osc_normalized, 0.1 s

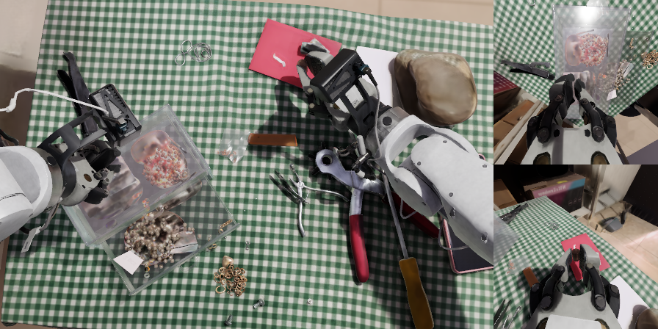R 518 -78 67, 64 72 -27, 75 -66 3, 13. L 342 186 104, 28 -32 -90, -76 -65 -1, 0. Camera 215 -13 941, 17 1 -99, 7 -100 0

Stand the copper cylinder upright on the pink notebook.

[0.003, 0.006, -0.032, 0.008, -0.001, 0.003, 1.00, 0.000, -0.003, 0.000, 0.000, 0.000, 0.000, 1.00]
